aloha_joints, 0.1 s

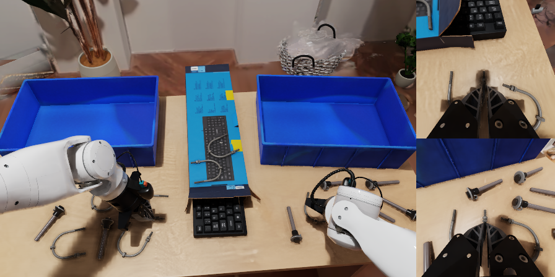R joints -63 -34 39 -98 106 21 -60, 463 -320 14, 48 -20 -85, -37 -93 1, 5. L joints 5 -54 36 -71 -46 5 -45, 453 142 12, -3 -41 -91, -100 8 0, 5. Camera 81 -5 796, 62 0 -78, 0 -100 0
[0.079, -0.935, 0.626, -1.231, -0.808, 0.080, -0.785, 0.06, -1.096, -0.585, 0.675, -1.712, 1.849, 0.363, -1.050, 0.06]

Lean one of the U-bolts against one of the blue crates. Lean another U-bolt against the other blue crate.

[0.028, -0.900, 0.628, -1.293, -0.783, 0.087, -0.782, 0.00, -1.051, -0.544, 0.680, -1.777, 1.862, 0.463, -1.084, 0.00]
